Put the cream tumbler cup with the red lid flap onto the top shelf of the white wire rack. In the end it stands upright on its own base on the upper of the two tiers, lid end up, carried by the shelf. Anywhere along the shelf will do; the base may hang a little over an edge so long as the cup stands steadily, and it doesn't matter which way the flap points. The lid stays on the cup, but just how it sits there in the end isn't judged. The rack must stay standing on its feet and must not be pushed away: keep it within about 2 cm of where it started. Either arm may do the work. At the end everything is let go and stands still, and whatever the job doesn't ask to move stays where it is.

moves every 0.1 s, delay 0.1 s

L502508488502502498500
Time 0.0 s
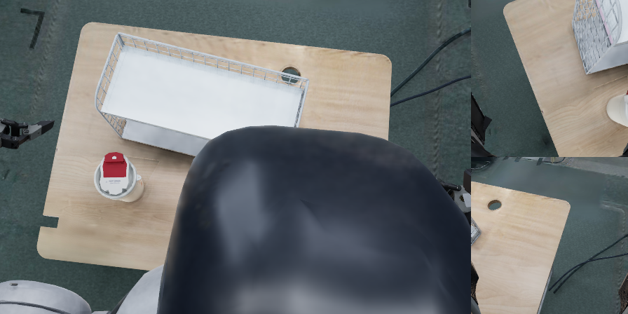C577 R599717301483527595598500518121e579696169 L407712324540558571587501451121e413698210

L503517476504503496500
L500518478502501497500
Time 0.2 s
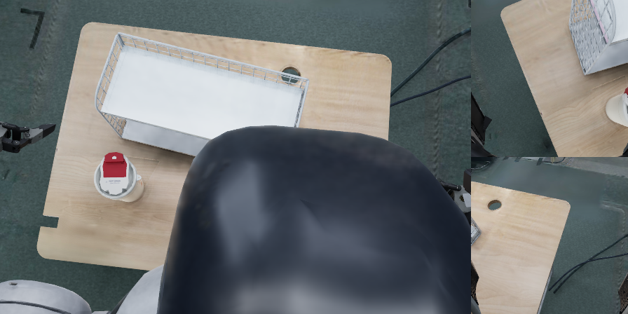C577 R599717301483527595598500518121e579696169 L408712322542556572586502449121e414698209

L501517478503501497500e489477463
L503519474505503496500e475462453
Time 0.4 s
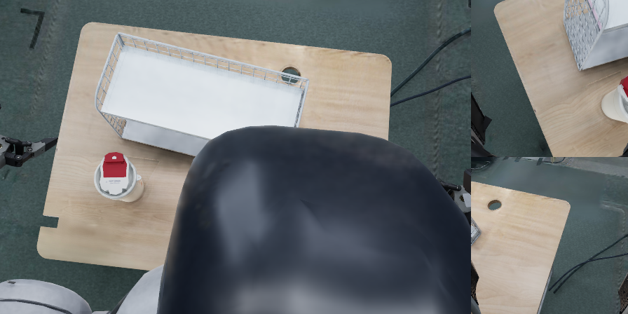C577 R599717301483527595598500518121e579696169 L408716317544552573585501448121e416697202

L503531464502504496500e475457455
L502523475500503498500
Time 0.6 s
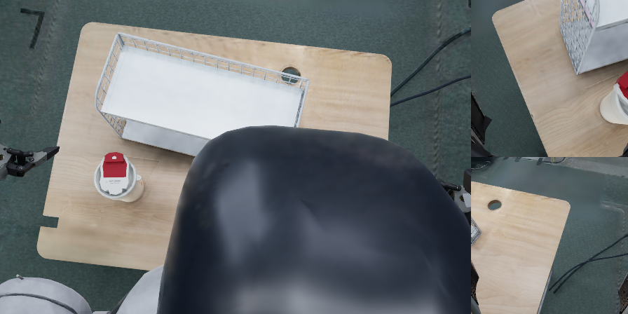C577 R599717301483527595598500518121e579696169 L409719312547546575584501446121e412690194

L502522477500503498500
L504520476504504496500e492480485
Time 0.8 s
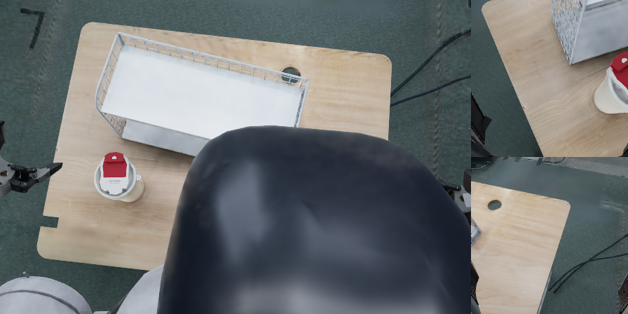C577 R599717301483527595598500518121e579696169 L409723308550545574583500444121e410685189

L504529469503504495500e492479485
L503520479501502497500
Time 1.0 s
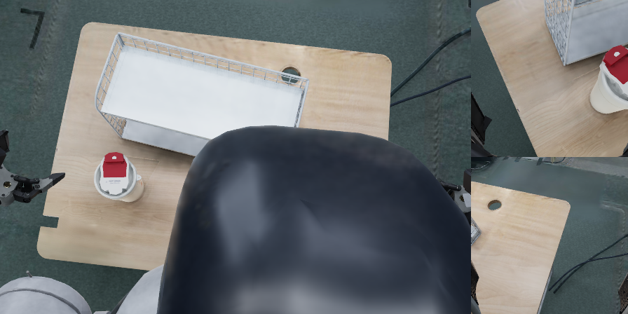C577 R599717301483527595598500518121e579696169 L410727303553540574581500442121e408682187

L503520481501502497500
L504521478504503496500e495492497
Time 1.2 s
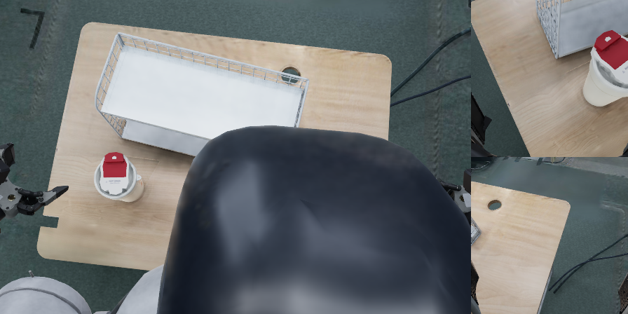C577 R599717301483527595598500518121e579696169 L411731299555539574580499440121e408680185

L505529473504503495500e489488498
L504521481501503498500
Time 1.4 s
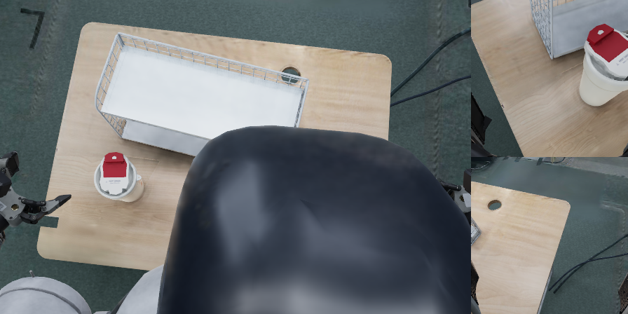C577 R599717301483527595598500518121e579696169 L412735295558533575579500439121e407679185

L505521483501502498500
L506522481505503496500e485493509
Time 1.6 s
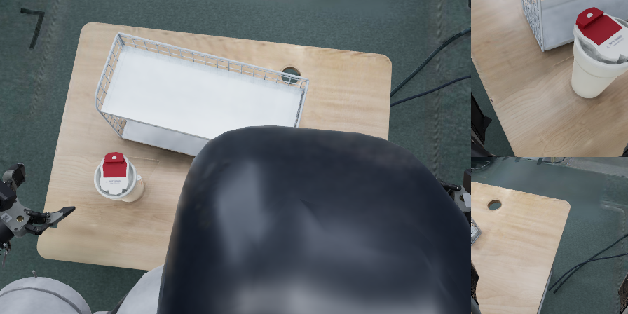C577 R599717301483527595598500518121e579696169 L413739291560531574578499437121e405677185

L508531476504504495500e482494514
L506523482500504498500
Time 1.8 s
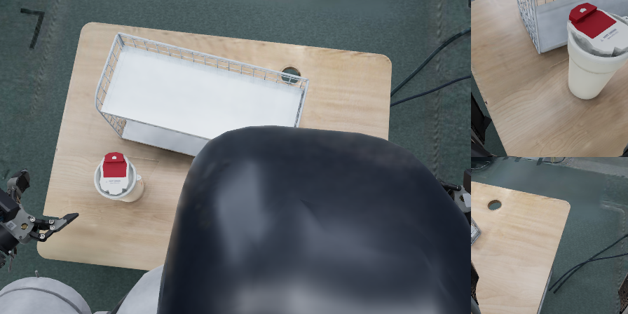C577 R599717301483527595598500518121e579696169 L414743287562526574577500436121e403676187

L509522487501503497500
L511524489505503496500
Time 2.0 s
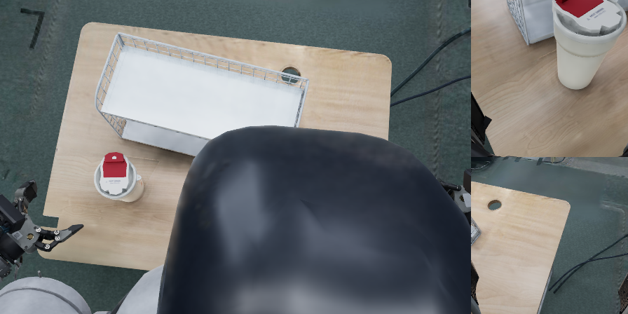C577 R599717301483527595598500518121e579696169 L415748284564524573575499434121e401677189

L513529487504503496500e499516520
L509521492502502497500e498511516
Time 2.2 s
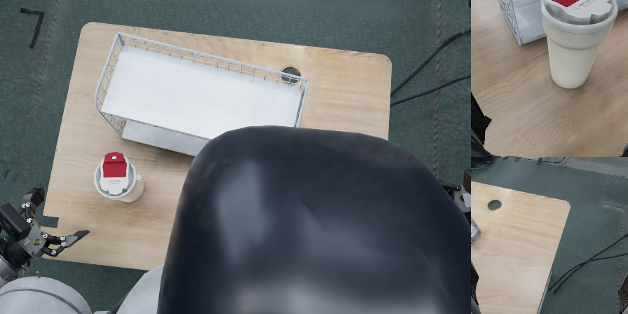C577 R599717301483527595598500518121e579696169 L418753281566519572574500432121e401680192

L510515499501503498500
L511511505502502498500
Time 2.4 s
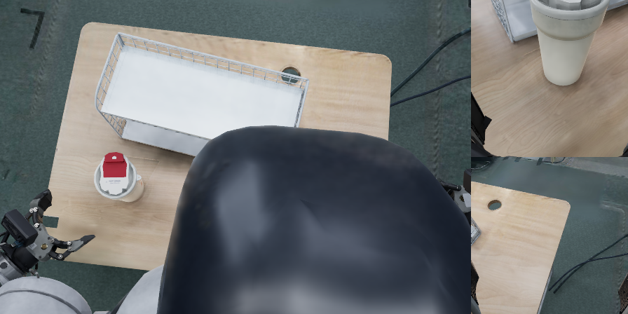C577 R599717301483527595598500518121e579696169 L420757280568517571573499431121e401682195

L511509507503501498500
L510508505502501498500
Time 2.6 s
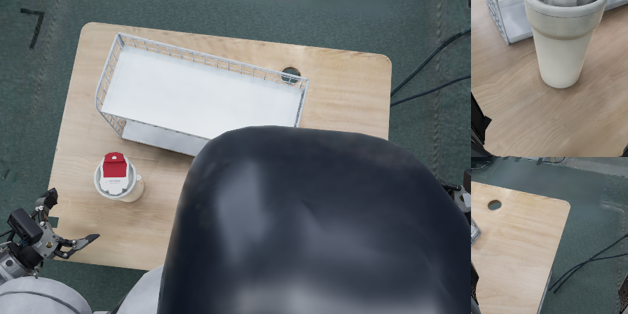C577 R599717301483527595598500518121e579696169 L422759281569515571572499430121e402684198

L508507503
L506505503501501499500
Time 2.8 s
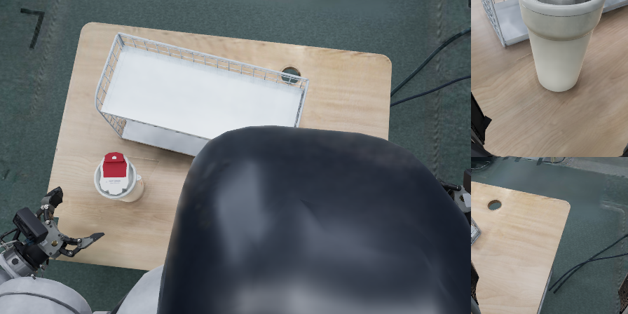C577 R599717301483527595598500518121e579696169 L424760282570513570571499430121e402686200

L505505502
L505505503501501499500
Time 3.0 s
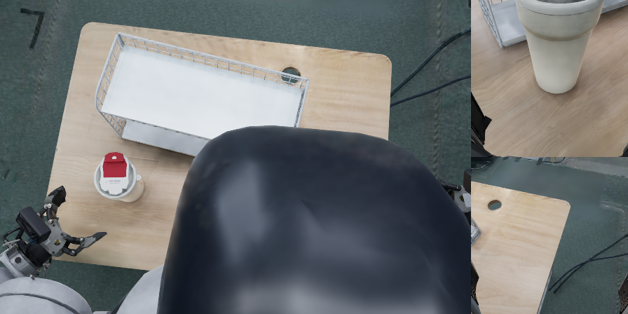C577 R599717301483527595598500518121e579696169 L425761282570513570571499429121e403687201

L505504502
L505504502501500499500
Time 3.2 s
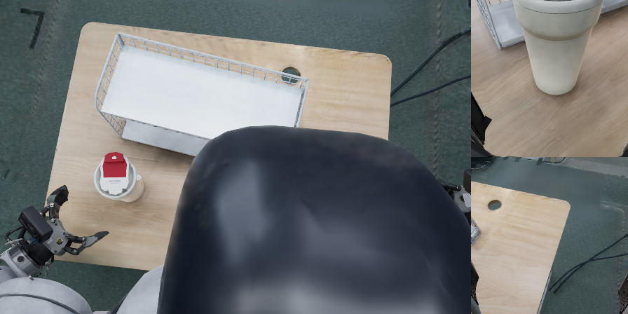C577 R599717301483527595598500518121e579696169 L426762283571512570570499429121e403688202

L503503501
L502502501
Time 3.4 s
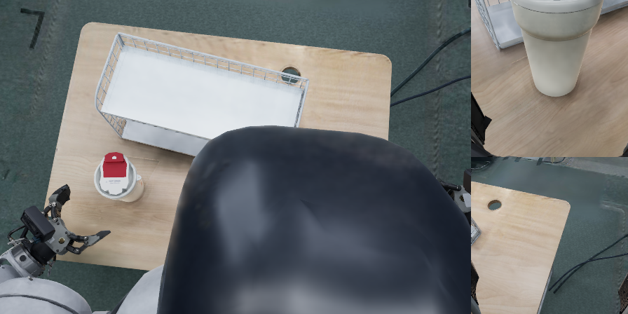C577 R599717301483527595598500518121e579696169 L426763283571511570570499429121e404689203

hold
hold
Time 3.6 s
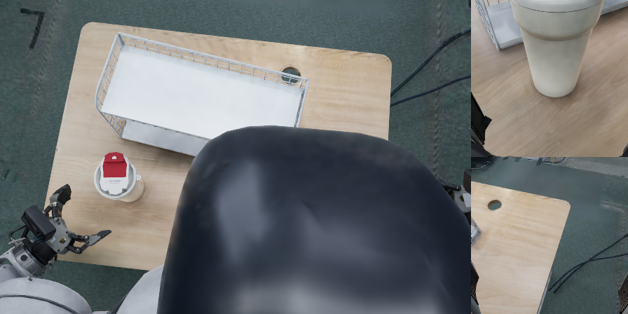C577 R599717301483527595598500518121e579696169 L426763283571511570570499429121e404690203

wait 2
L509504506
L518508512501501500500
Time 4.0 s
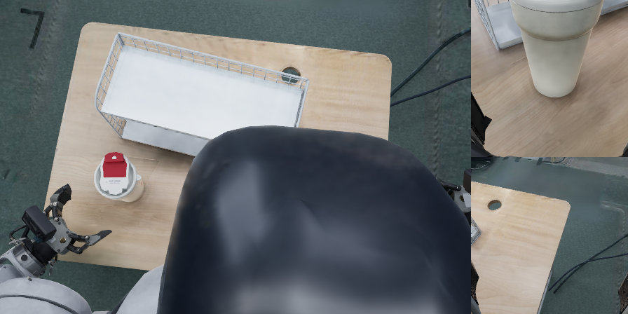C577 R599717301483527595598500518121e579696169 L427763283571511570570499429121e405690204

L526509519
L527509523
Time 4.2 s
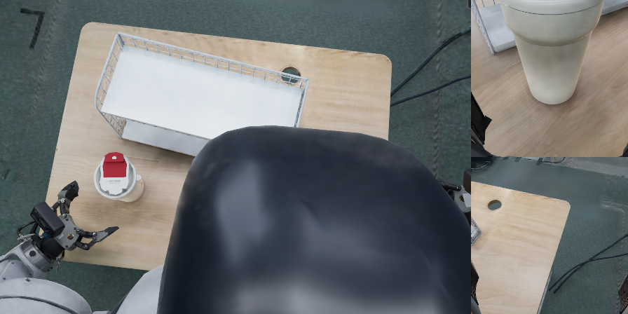C577 R599717301483527595598500518121e579696169 L431765286571511569570500428121e406692205

L518504516
L517501516
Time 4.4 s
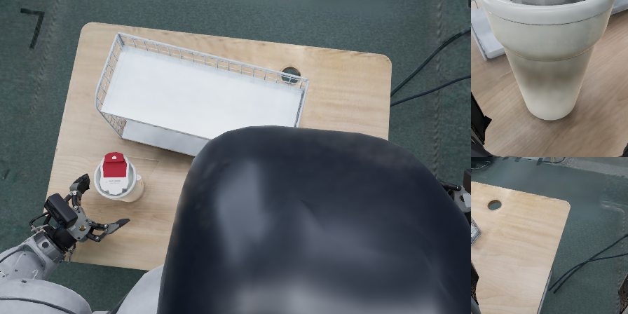C577 R599717301483527595598500518121e579696169 L436767290571510569570500428121e408694207

L521502521
L523499522
